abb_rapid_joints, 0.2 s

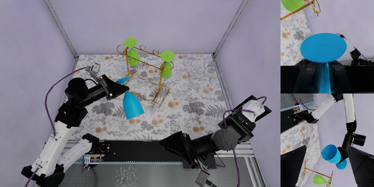R joints 125 43 70 -46 17 -77, -63 -69 376, -27 91 -33, 2 34 94, 91. L joints -25 45 62 -22 30 -65, 181 91 386, 58 -81 -8, -28 -29 91, 11. Camera -169 19 940, 50 1 -86, 1 -100 -1
T_ROB_R: MoveAbsJ [124.7,42.7,69.6,-46.5,17.2,-77.2], vmax, fine, tool0;
T_ROB_R: g_MoveTo 90.7;
T_ROB_L: MoveAbsJ [-25.4,45.2,62.0,-21.8,29.8,-64.9], vmax, fine, tool0;
T_ROB_L: g_MoveTo 10.8;

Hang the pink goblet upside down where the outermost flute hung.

T_ROB_R: MoveAbsJ [128.7,45.7,70.2,-54.1,13.2,-71.5], vmax, fine, tool0;
T_ROB_R: g_MoveTo 90.8;
T_ROB_L: MoveAbsJ [-21.9,44.1,59.6,-23.4,29.0,-56.0], vmax, fine, tool0;
T_ROB_L: g_MoveTo 0.0;
